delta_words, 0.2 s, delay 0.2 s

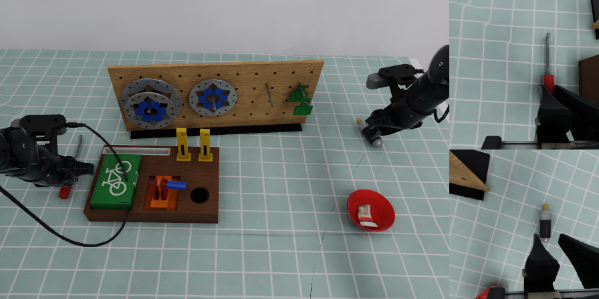R 357 499 468, -8 95 31, 96 -2 28, 42. L -298 534 358, -2 90 44, 100 0 5, 18. Camera 551, 2 78 63, 100 -3 0

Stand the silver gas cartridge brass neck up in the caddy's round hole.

R down 10 away 14 tipaway 1 ccw 3 tipleft 2 open 1 L right 0 close 18
